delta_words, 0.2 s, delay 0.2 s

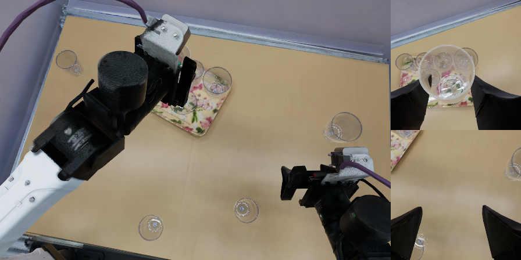R 240 549 51, -3 52 85, 100 1 3, 83. L -31 455 243, 48 37 80, 86 0 -51, 53. Camera 757, 0 97 24, 100 0 0

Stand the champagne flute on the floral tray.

R right 0 tipaway 0 close 1 L right 5 down 47 away 7 tipaway 0 close 15
